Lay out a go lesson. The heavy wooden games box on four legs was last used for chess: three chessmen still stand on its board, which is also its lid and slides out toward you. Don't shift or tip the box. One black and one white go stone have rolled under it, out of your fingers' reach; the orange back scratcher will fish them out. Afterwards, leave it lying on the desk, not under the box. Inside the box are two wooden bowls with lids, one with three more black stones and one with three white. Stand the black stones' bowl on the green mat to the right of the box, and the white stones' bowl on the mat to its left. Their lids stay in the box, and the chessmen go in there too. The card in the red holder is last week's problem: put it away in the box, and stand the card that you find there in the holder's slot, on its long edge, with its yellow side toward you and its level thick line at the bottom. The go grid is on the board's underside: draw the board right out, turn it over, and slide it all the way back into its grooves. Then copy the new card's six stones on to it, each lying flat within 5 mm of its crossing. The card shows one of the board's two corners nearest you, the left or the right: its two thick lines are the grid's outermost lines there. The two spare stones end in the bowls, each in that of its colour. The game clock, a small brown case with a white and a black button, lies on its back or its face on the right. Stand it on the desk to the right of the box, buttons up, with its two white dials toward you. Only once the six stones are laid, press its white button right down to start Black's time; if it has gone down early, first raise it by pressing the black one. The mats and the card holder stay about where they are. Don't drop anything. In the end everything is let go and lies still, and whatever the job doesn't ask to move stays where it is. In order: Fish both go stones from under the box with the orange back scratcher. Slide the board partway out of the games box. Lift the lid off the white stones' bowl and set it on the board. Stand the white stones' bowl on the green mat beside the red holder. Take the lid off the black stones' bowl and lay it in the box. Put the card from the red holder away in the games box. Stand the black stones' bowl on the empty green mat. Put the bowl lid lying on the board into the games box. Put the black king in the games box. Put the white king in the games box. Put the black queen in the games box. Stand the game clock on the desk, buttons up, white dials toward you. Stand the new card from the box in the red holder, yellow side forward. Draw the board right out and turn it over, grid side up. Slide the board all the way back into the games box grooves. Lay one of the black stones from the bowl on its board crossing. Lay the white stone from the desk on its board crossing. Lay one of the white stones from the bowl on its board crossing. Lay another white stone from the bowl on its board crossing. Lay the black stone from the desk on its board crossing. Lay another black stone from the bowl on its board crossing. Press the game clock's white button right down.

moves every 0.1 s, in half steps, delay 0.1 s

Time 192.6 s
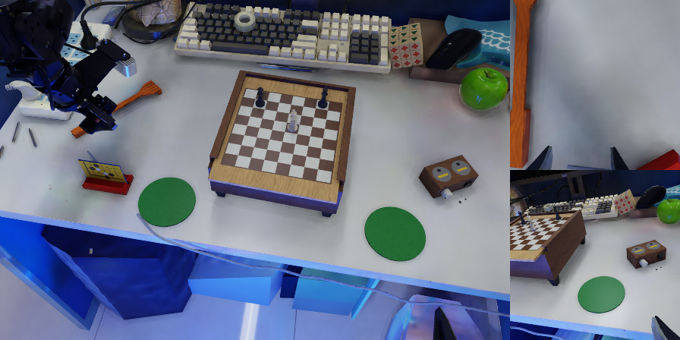C554 R556615290490515598598516508088 L434638377520595525574502432035

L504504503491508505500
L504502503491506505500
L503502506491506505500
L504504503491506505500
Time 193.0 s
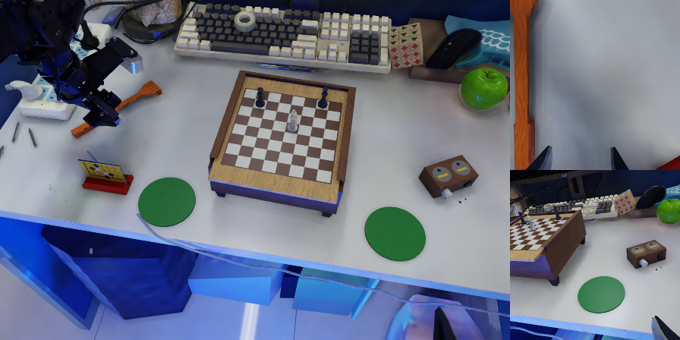C554 R556615290490515598598516508088 L435639379518596520571501430035

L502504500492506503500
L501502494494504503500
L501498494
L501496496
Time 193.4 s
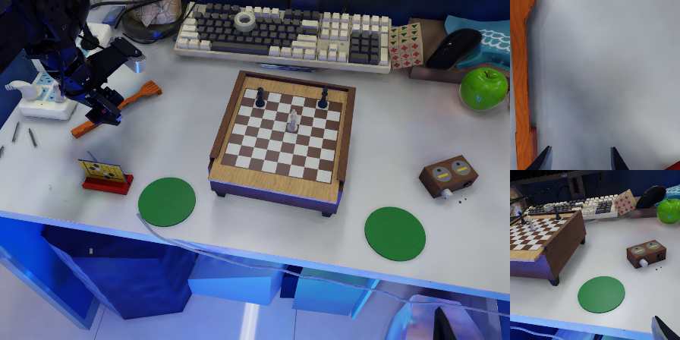C554 R556615290490515598598516508088 L435640380517597517570500429035

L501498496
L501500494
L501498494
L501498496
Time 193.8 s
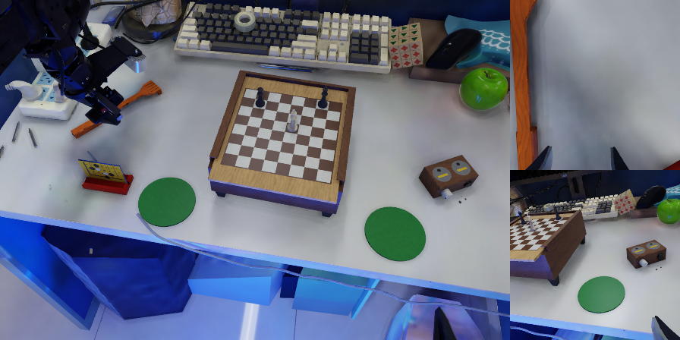C554 R556615290490515598598516508088 L435640380517597517570500428035

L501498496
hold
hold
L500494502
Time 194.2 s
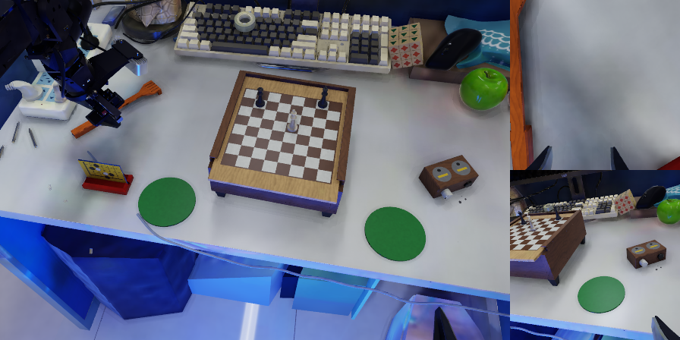C554 R556615290490515598598516508088 L435641379517597516569499428035

L500496502
L486496504513500488500
L474498503522498479500
L466496515531498472500
L464496519534498469500
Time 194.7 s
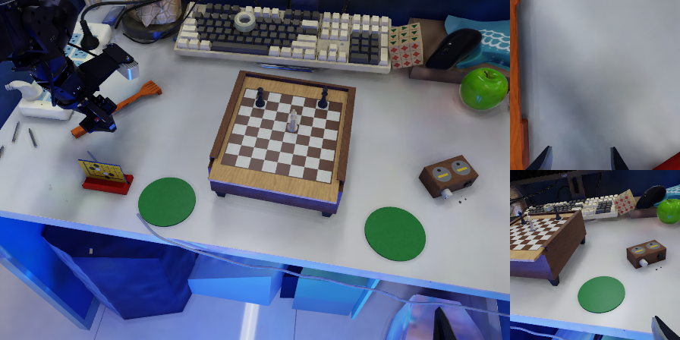C554 R556615290490515598598516508088 L432641378524595522570499428035

L468498516534500469500
L474496513534500469500
L472494514534500469500
L472494514532500470500
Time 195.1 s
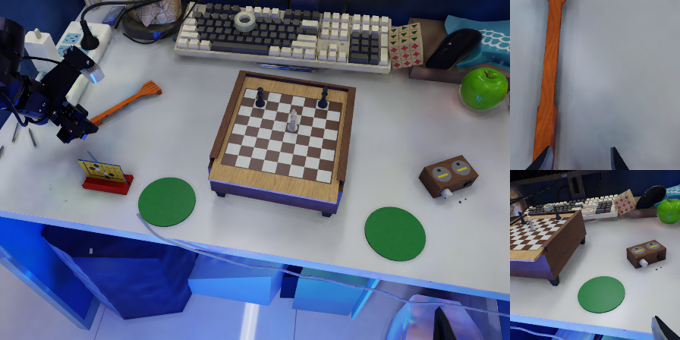C554 R556615290490515598598516508088 L425642378539583539572500430035

L473492512531502472500
L477492511527502474500
L483492508523502479500
L493492507516502486500
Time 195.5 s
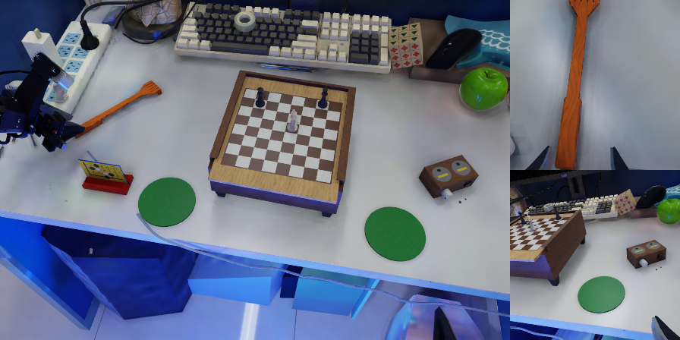C554 R556615290490515598598516508088 L419643379550569552572500431035

L495490505513502488500
L492492503512502486500
L488496502514502484500
L486496502514500484500
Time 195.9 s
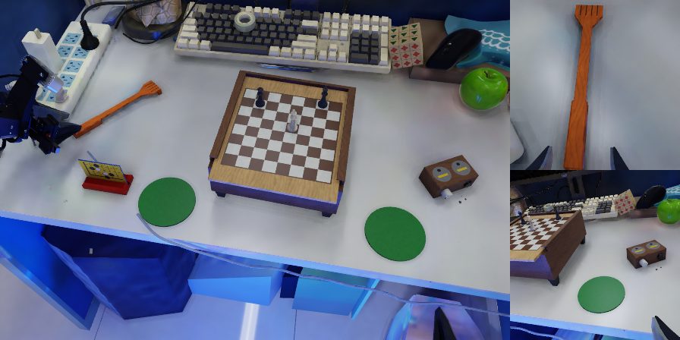C554 R556615290490515598598516508088 L417642380555561557572501430035

L488496502512500486500
L496498502507502491500
L500500502503502494500
hold
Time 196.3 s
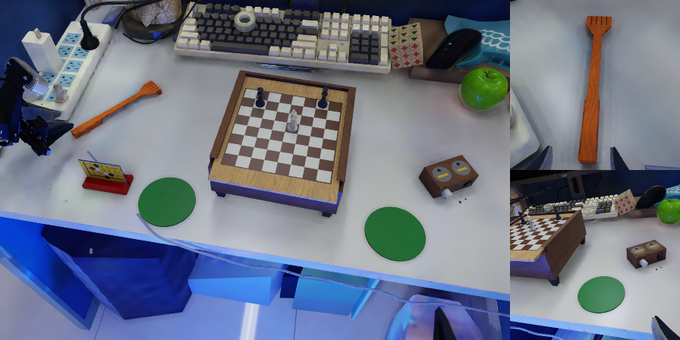C554 R556615290490515598598516508088 L415641380557555561572502431035

L502504500
L502504500
L502504500
hold
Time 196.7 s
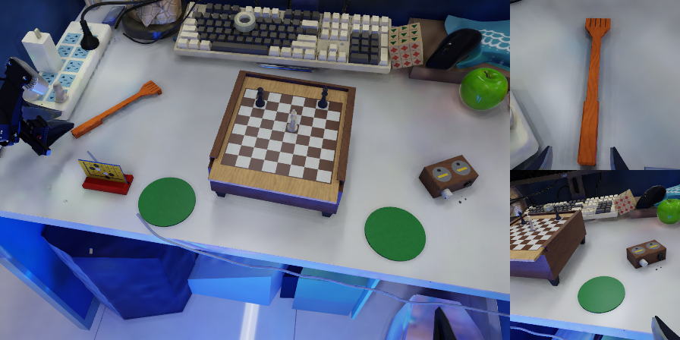C554 R556615290490515598598516508088 L415642380558554561572501431035

hold
hold
hold
L509528509504504498500
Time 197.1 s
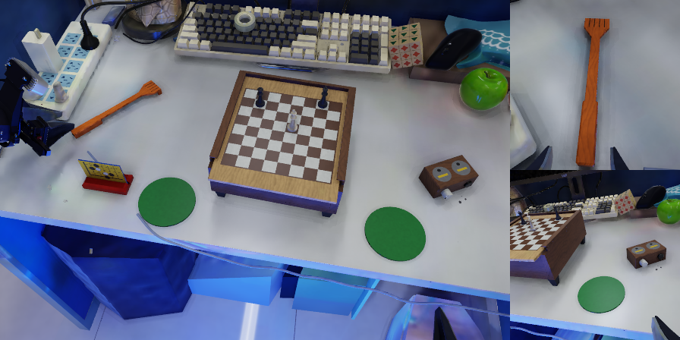C554 R556615290490515598598516508088 L415642380559553561572500431035

L518552516505506493500
L518546512503506496500
L515522510
L512506513
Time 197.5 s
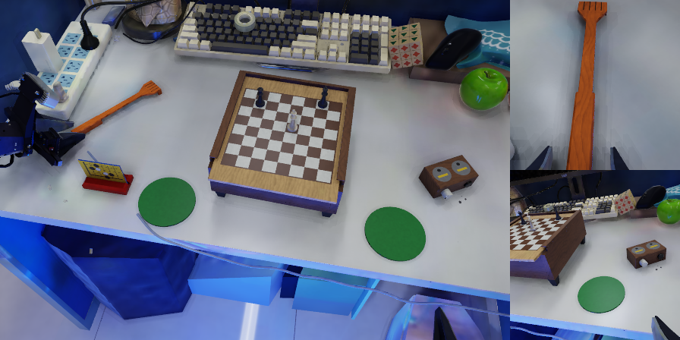C554 R556615290490515598598516508088 L417650382562551560570500429035

L509510509
L506510503
L504504503
hold
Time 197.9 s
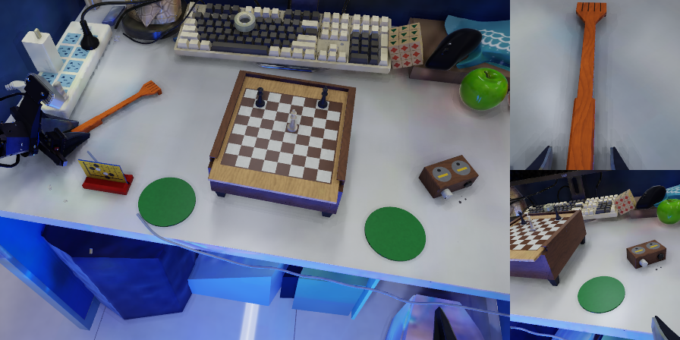C554 R556615290490515598598516508088 L418651383562550560570500428035

hold
hold
hold
hold
L500502500500498500465
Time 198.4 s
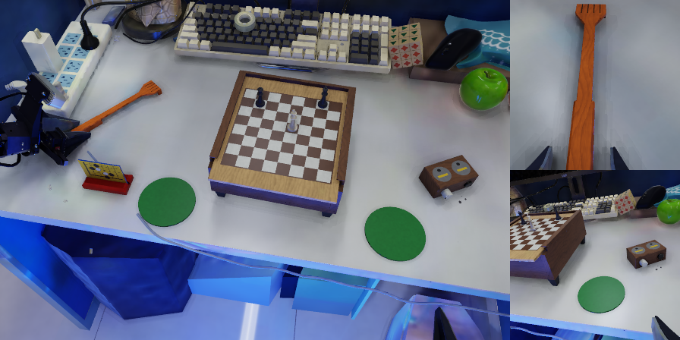C554 R556615290490515598598516508088 L419651383562550560569500428035

L498500500500498500466
L498502500500498500480
L500502498500500500486
L498502498500500500486
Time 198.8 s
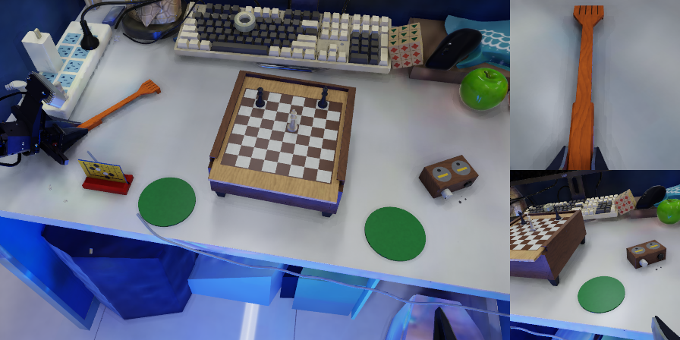C554 R556615290490515598598516508088 L419651383562550561570500428015

L500502498500500500486
L500490498
L500478498
L500452498
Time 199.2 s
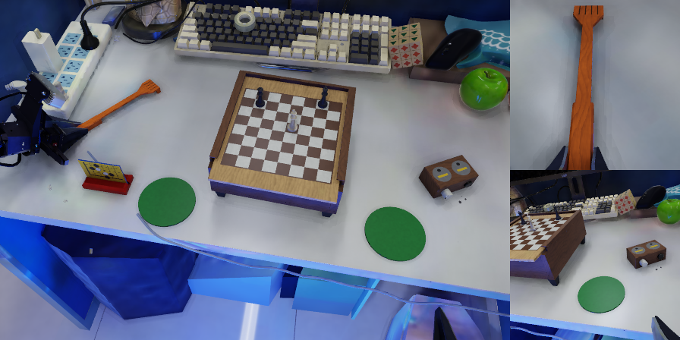C554 R556615290490515598598516508088 L419651383562550561570500428015

L500428500
L498442502
L500470502
L500494498
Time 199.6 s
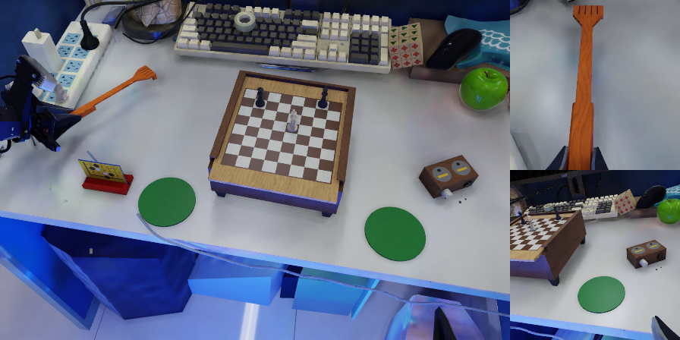C554 R556615290490515598598516508088 L419642383562550561570501429015

L500494500
L500494500
L500494500
L500494500
L500494500
L500494500
L500496500
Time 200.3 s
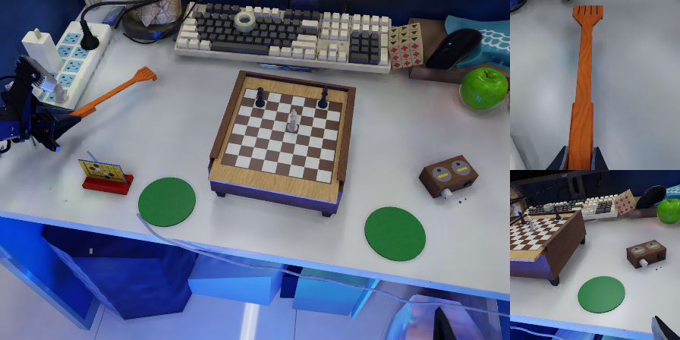C554 R556615290490515598598516508088 L419642383562550561570500429015

hold
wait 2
L505490473500496500490
L509480444500492500490
L512474434502490500490
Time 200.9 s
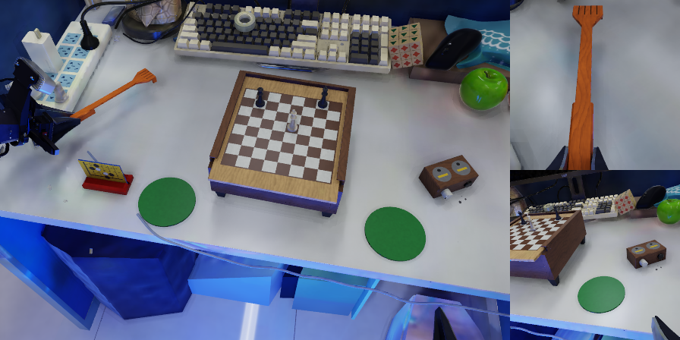C554 R556615290490515598598516508088 L420640377561550561571499430015

L505484463502492502490
L507486463500492502490
L507486447500490502490
L512480434500490500490
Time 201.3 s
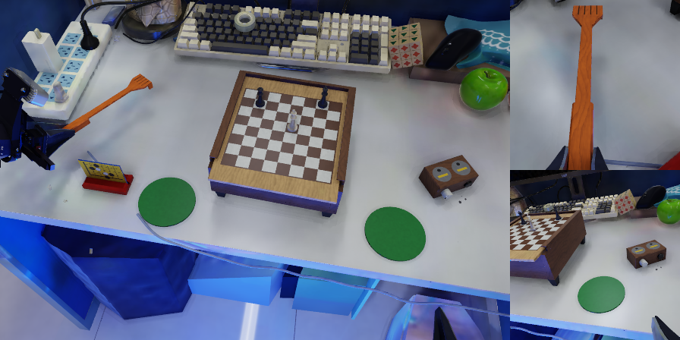C554 R556615290490515598598516508088 L421636367558550564574500433015

L505486463502492500490
L505488461500492500490
L507486447500490502490
L512478434500488500490
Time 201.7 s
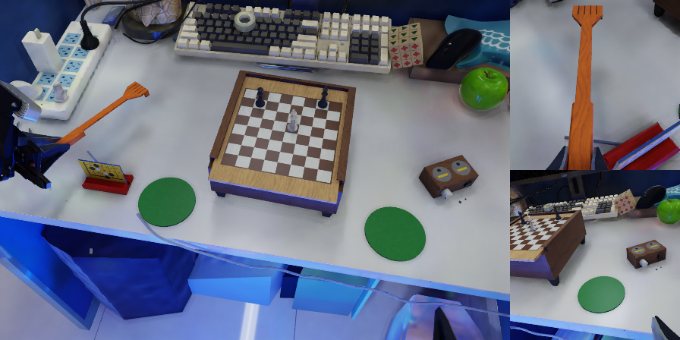C554 R556615290490515598598516508088 L423633358556550567577500436015

L507488463500492500490
L505490461500490500490
L507488445498488502490
L512480434500488500490
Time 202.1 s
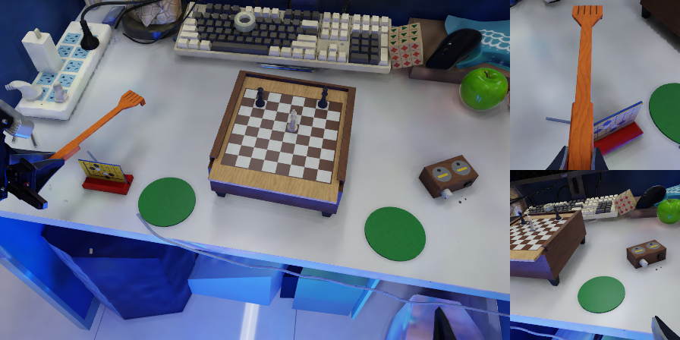C554 R556615290490515598598516508088 L425628348552549570580500440015

L505492459498492500490
L505496457496492501490
L507492443496490501490
L513486430496488501490
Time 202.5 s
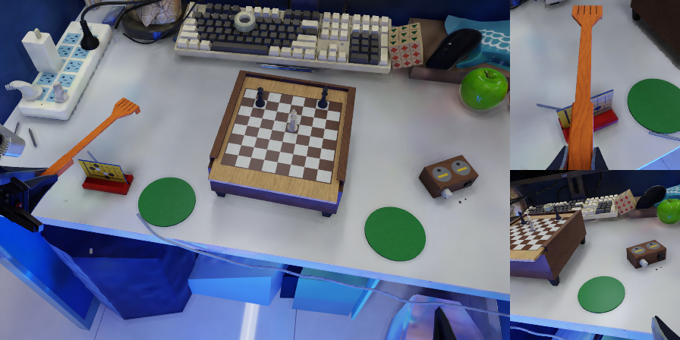C554 R556615290490515598598516508088 L427624338549548573583501444015

L507496457496490501490
L513504460496490499490
L524508449496488499490
L532504437496486499490
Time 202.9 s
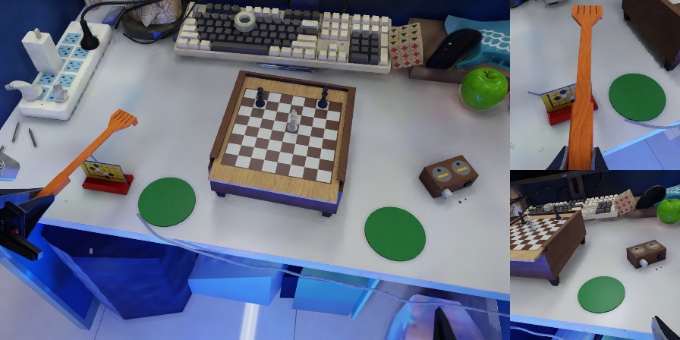C554 R556615290490515598598516508088 L431621326545547576585501448015

L539516447494484499490
L547526456494482499490
L549532461496482499490
L524520481498484500490
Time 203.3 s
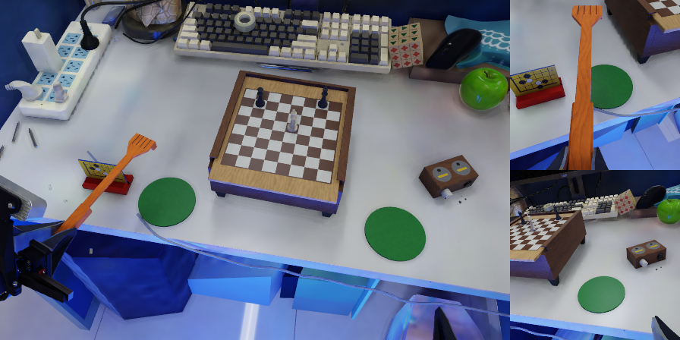C554 R556615290490515598598516508088 L440623316542549577588500452015

L527518488500484500490
L541524487500482500490
L554530479500482498490
L527516492502484498490
